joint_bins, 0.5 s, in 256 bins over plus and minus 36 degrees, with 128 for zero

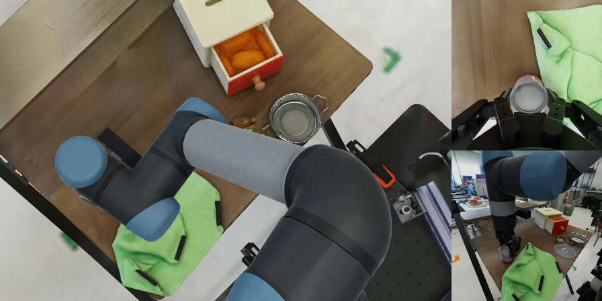R joints -168 -47 96 -139 -90 95, 605 263 48, 0 -1 -100, -99 -11 0, 54. Camera 269 284 1438, 18 -16 -97, -67 -74 0

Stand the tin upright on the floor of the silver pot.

128 126 128 131 128 128 41
